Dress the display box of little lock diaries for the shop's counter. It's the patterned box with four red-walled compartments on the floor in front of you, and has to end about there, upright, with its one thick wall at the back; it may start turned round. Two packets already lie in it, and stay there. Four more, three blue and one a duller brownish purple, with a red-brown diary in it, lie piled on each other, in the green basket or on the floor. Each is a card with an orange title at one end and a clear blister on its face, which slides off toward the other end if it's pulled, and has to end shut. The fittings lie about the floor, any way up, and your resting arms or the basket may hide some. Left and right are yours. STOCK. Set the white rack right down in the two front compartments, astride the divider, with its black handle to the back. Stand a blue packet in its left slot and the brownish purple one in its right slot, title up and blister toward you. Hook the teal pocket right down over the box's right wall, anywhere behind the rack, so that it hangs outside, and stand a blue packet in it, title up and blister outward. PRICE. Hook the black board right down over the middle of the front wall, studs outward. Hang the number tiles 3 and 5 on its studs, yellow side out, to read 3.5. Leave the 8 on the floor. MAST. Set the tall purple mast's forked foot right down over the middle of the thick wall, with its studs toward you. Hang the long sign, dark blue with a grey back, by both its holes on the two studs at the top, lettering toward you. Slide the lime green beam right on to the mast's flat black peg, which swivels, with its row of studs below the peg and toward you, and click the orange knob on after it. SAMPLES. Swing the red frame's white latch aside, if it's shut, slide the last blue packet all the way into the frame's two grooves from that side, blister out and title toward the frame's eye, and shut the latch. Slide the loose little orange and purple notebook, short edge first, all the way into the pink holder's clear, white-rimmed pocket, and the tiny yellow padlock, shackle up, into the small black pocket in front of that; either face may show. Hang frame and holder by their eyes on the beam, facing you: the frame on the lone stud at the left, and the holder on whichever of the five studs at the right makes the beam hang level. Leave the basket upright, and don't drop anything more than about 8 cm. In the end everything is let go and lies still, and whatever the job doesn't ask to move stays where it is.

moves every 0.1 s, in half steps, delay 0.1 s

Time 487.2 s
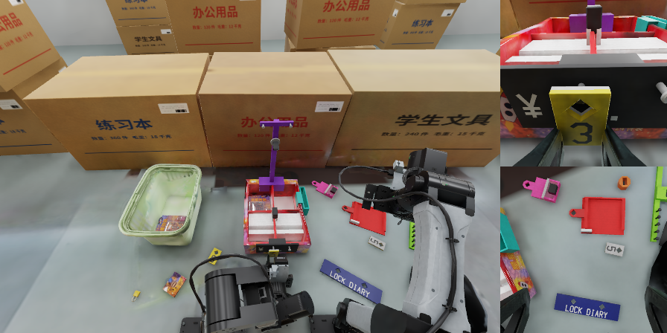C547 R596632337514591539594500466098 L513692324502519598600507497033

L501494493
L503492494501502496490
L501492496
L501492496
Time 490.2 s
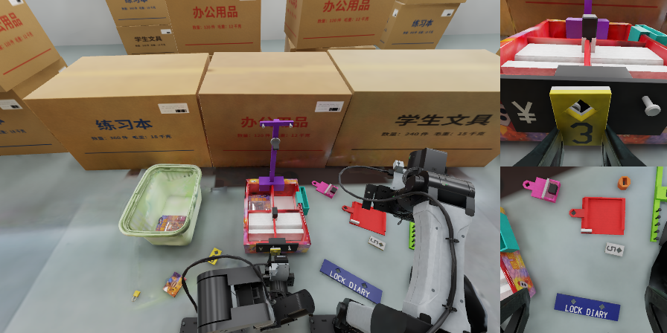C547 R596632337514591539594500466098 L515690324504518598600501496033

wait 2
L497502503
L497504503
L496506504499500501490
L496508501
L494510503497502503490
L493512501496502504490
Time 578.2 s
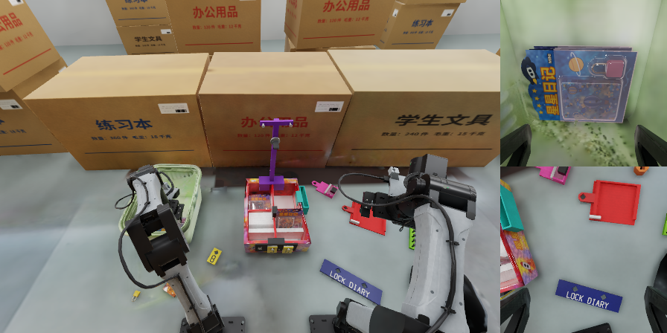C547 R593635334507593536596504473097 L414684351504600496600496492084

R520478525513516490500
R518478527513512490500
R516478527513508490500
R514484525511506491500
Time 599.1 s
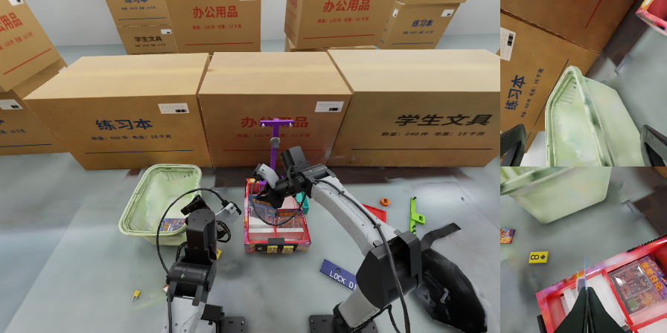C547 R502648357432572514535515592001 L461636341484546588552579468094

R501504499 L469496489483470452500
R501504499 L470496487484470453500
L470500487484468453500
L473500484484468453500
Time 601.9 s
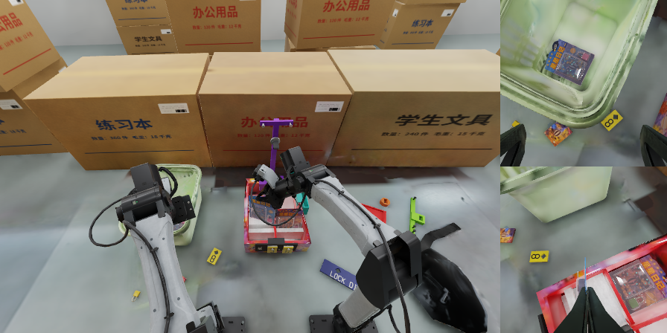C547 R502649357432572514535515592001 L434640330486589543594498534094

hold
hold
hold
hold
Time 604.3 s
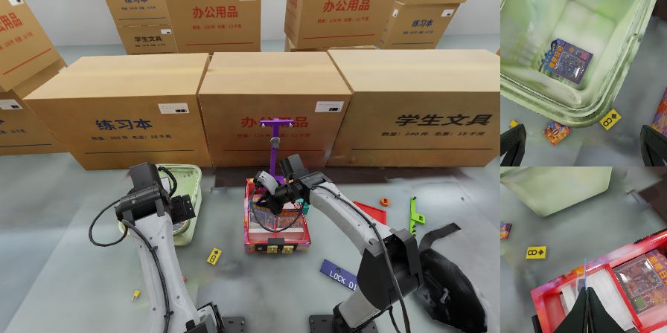C547 R502656356432572513535517592001 L435640330487589543594498534094

R500496500
R500496500
R500496500
R500496500
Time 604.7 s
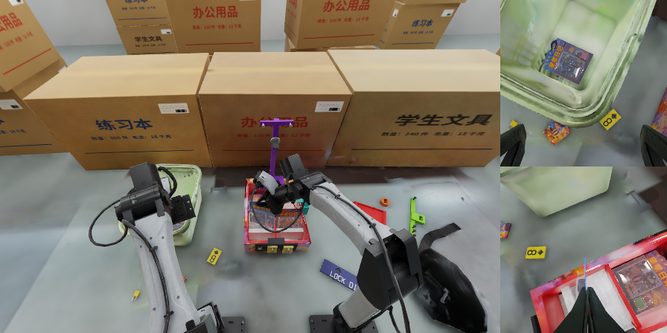C547 R502656356432572513535516593001 L435640330487589543594498534094

R500496500
R500496500
hold
hold
R500496500
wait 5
R500498494497494503499
R500498489494488503499
R499498487494482506499
R497498489494478506499
R499504493493476504499
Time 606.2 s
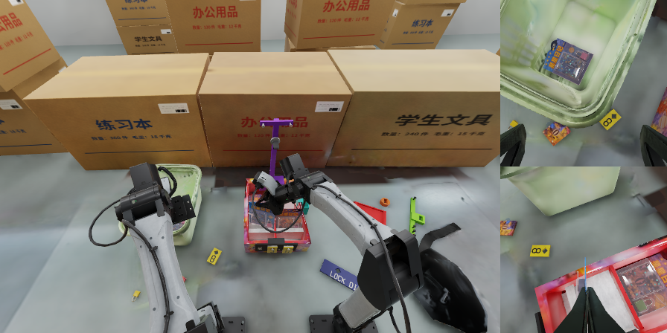C547 R502654354430570510528515595001 L435640330487589543594498534094

R500512494490476504499
R500518492489476503499
R501516490489476503499
R500514489490476504499
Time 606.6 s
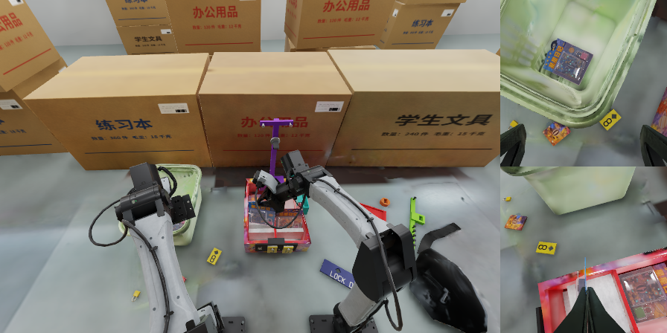C547 R502654354428570502517515597001 L435640330487589543594498534094

R501512490490478504499
R501514490489478506499
R501514493490478504499
R500514497490478504499
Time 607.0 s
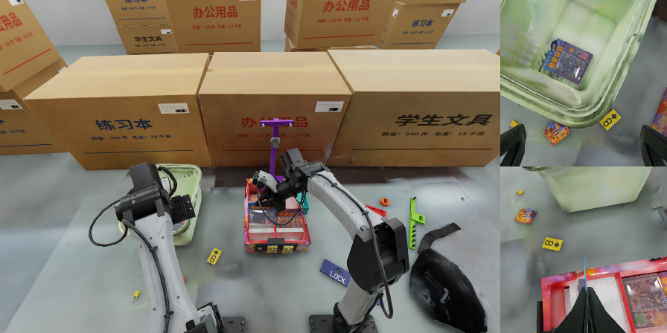C547 R501653353427569495507515599001 L435640330487589543594498534094

R500512497493480504499
R500514497492484503499
R501514496492490503499
R501514496489494503499
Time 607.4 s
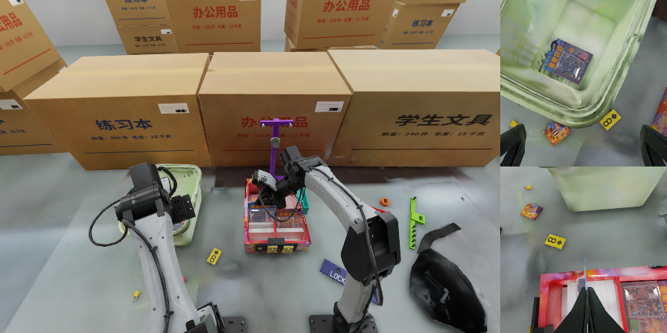C547 R501653354428568490498512599001 L435640330487589543594498534094

R501514496489496503499
R501514499487498501499
R501514499487498501499
R501514499489500500499
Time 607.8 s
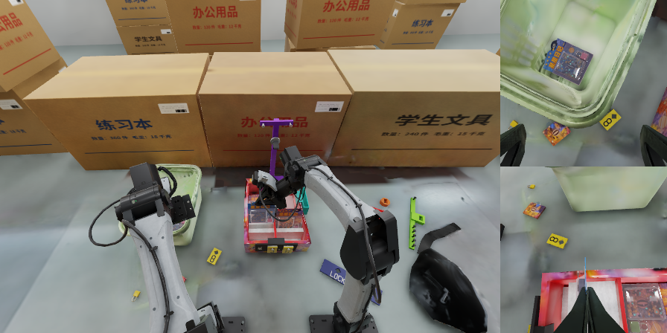C547 R501654354427568488497514599001 L435640330487589543594498534094

R501508499493500501499
R500500497
hold
hold
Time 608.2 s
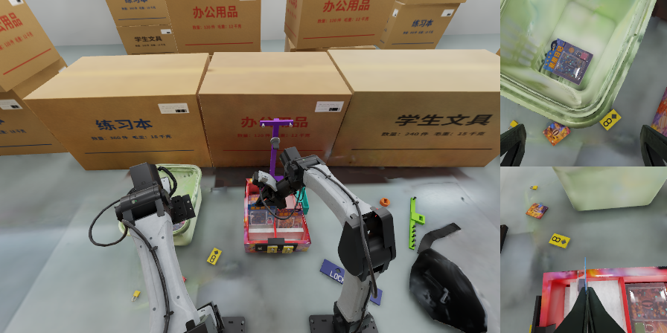C547 R501655354427567486496517599001 L435640330487589543594498534094

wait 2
R500504503
R500508503
R500512503
R500514500
R500518500
R500522500
R501522499
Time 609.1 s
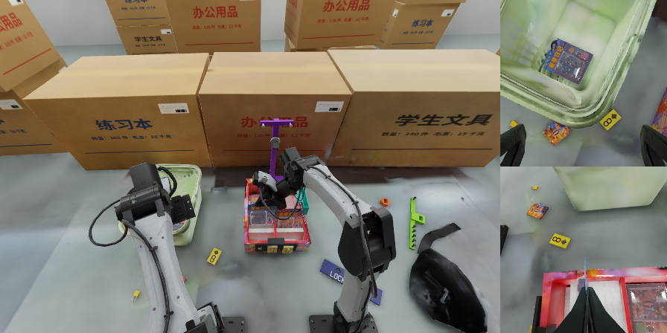C547 R501656353427567486496517598001 L435640330487589543594498534094

R500520500497502500499
R501520499
R501518499
R501516499
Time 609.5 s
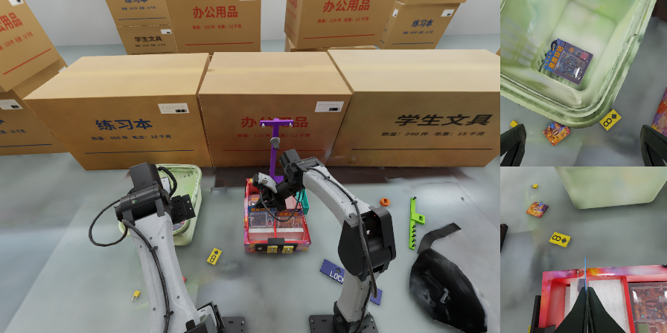C547 R501658353427567485496518598001 L435640330487589543594498534094

R500510500
R500508500
R500508500
R500506500
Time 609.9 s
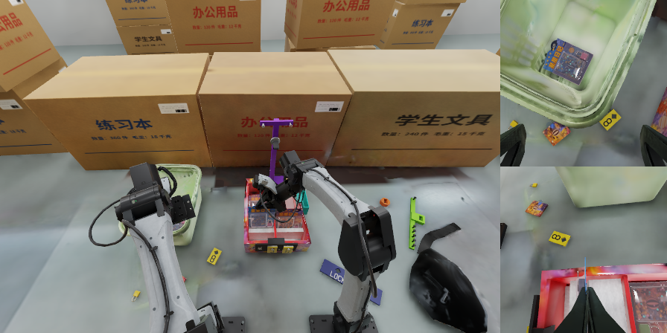C547 R501659353427566485496518598001 L435640330487589543594498534094

hold
hold
hold
hold
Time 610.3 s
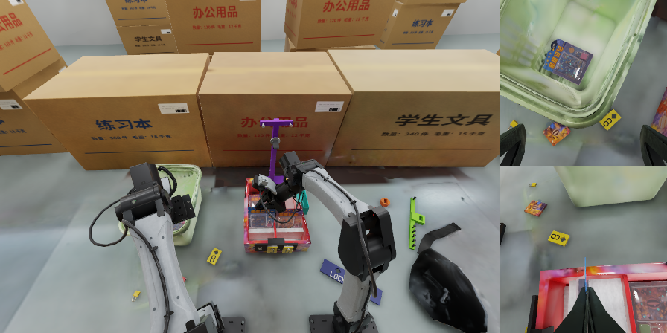C547 R501659353427566486497518598001 L435640330487589543594498534094

R500504500
R500508503503500500499
R500514503
R500516503
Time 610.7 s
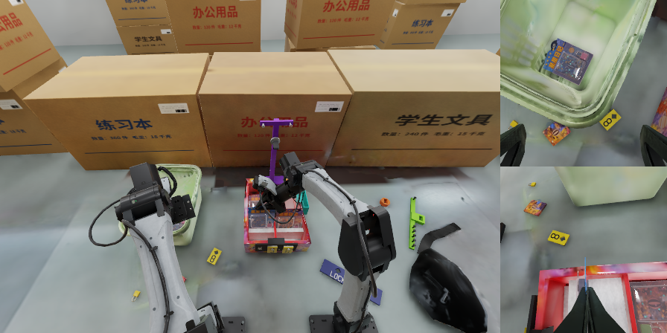C547 R501661353427566486497518598001 L435640330487589543594498534094

R500510503
R500510503
R499510501
R499510501
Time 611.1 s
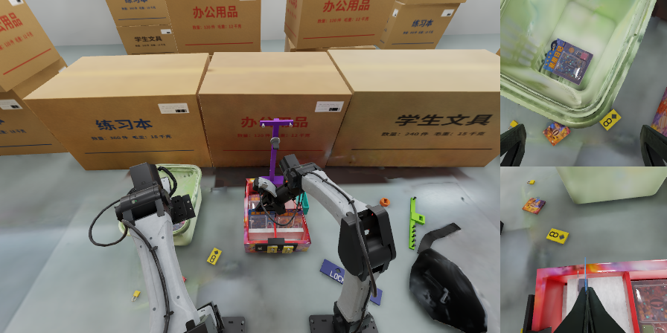C547 R501663353427566485497519598001 L435640330487589543594498534094

R499510501
R499510501
R499506501
R499506499
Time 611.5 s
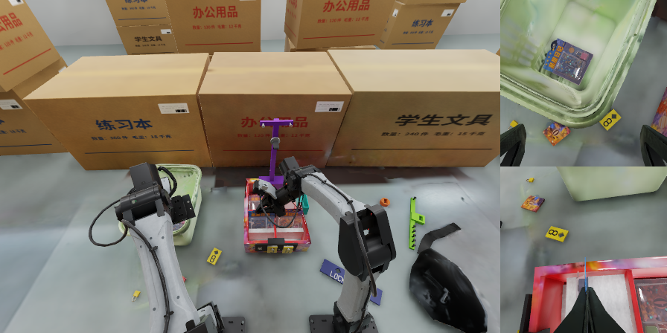C547 R501665353426566485497519598001 L435640330487589543594498534094

R499510496503498500499
R500512494
R500500500500500500499
hold
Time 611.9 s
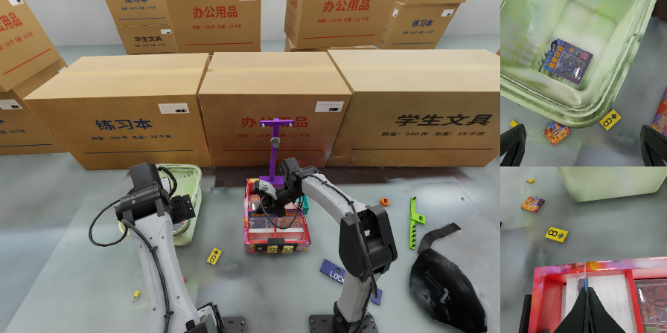C547 R501665353426566486498518598001 L435640330487589543594498534094

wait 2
R503502492494500497514
R506504480489500497510
R518484487492500497507
R530464493493500499500
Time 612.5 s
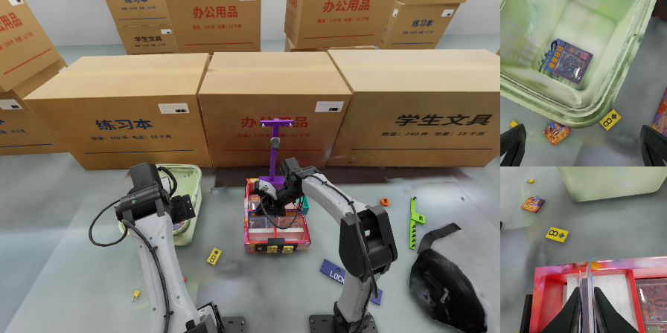C547 R502665352426566485498521598012 L435640330487589543594498534094

R534450506500500500500
R531442511507498501500
R521456504507496501500
R514470497504494501500
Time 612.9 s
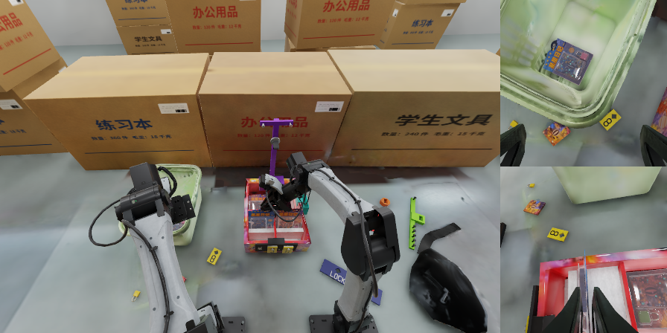C547 R507658355426565487500519598012 L435640330487589543594498534094

R508482494
R504486496
R503490497
R501492499
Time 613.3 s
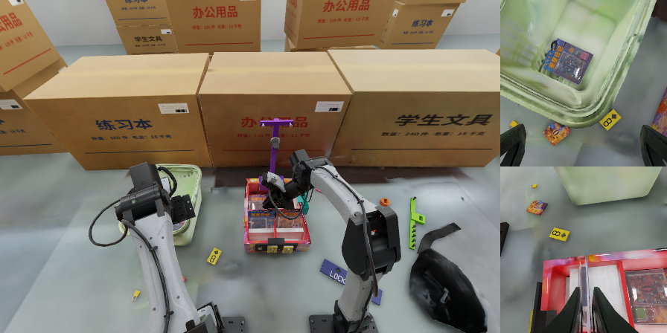C547 R508657354426565486499519598012 L435640330487589543594498534094

R501492499
R500494500
R500496500
hold
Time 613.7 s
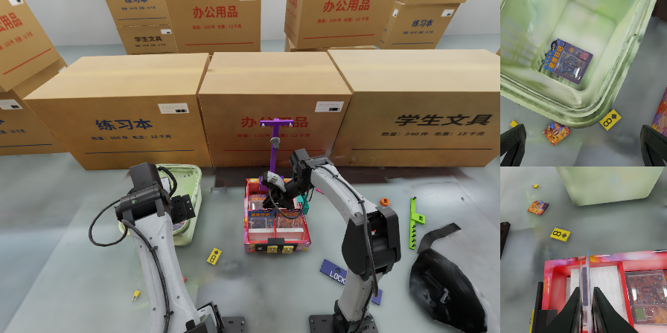C547 R508656354425565486498518598012 L435640330487589543594498534094

hold
hold
hold
hold
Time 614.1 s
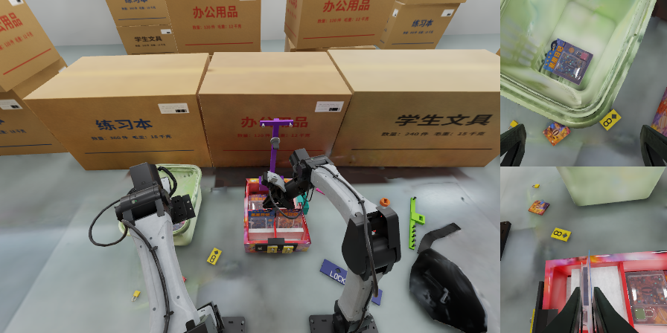C547 R508656354426565486497518598012 L435640330487589543594498534094

R520498497497512494511 L479508518494510503500
R540494494496522490511 L458518537490520507500
R552490490494530486506 L446524548487526510500
R559482486497534483514 L445524555484532510492
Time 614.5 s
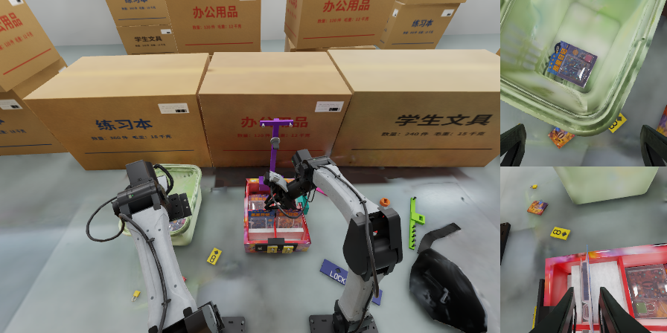C547 R512656354426566488504522597022 L429642334486591539595501530094

R559480486499536482514 L446516559484534513492
R559486486496536482508 L446508562484534513495
R561490487496538482514 L452518562482536513500
R564492487493540482514 L456528561479536513500
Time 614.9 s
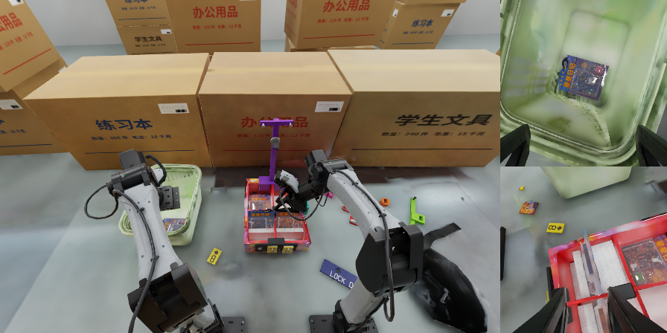C547 R521652351429570498521524595042 L419644346487593534599508515086

R558494487494538483507 L466534551479532510500
R564490487496542482513 L480554534472528503500
R572492484493546482513 L492570523466526497500
R558494487494536483507 L500558506473518496500
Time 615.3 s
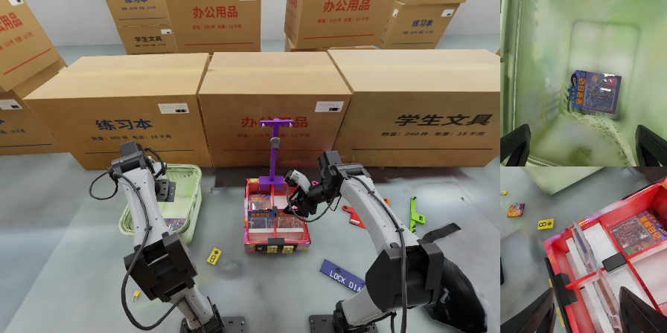C547 R530650350434574509540525588061 L413651355489596526599512501086

R561494487494540483513 L503568500472512492500
R565498483491544483513 L507572496473508487500
R579496480491552480519 L507588490470506484500
R585490480491554480513 L508602486469504483500
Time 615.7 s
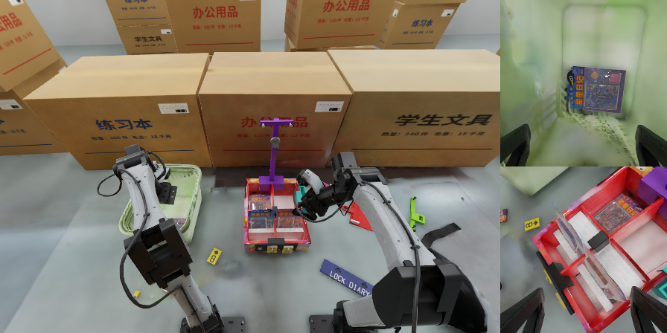C547 R539648349441578519558525577079 L412662357494599516600507496086

R561494484494540483507 L510574482476504487500
R561500484493540484513 L511576477477502489500
R566500484491544483512 L511580477479502487500
R557500486494538486507 L510570479482502490500
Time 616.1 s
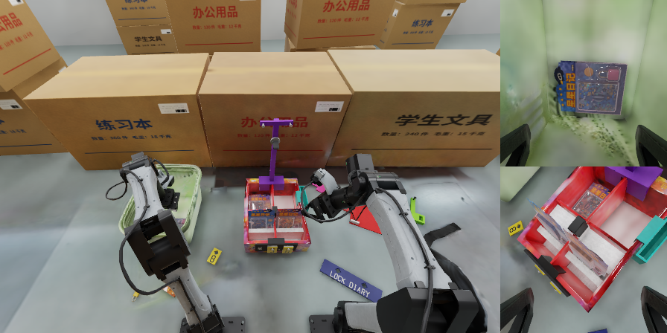C547 R549646347450582528573524564097 L413672356499600507600502495086

R561496484496540484500 L513582476482502490500
R565494483496544484500 L511588472484502493500
R557496486496538484500 L510570473487502493500
R562492486497542483500 L507544482492502494500
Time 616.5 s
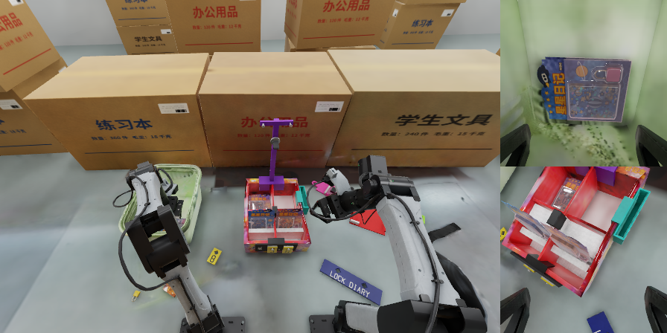C547 R557644345459585534585522548097 L414684353503600500600497494086

R568488486496544482500 L503518492
R583482484497554480500 L504514490494500497500
R588474483499556479500 L508514483492500497500
R589470481500558477500 L510514482490500496500
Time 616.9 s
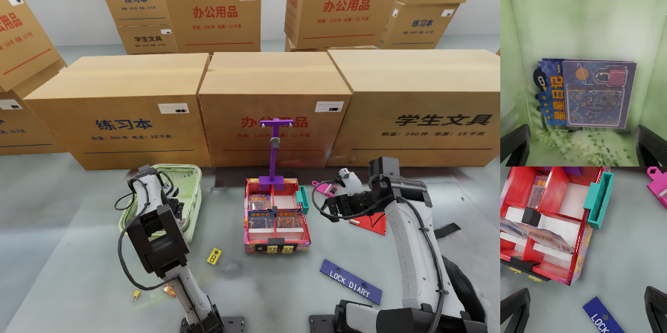C547 R567643343471588537594519528097 L413685354502600502600499494086

R589470481500558477500 L508514483490500496500
R589470481499558479500 L508510486493500496500
R588468480499558479500 L506508489494500497500
R565474486500542483500 L506506492
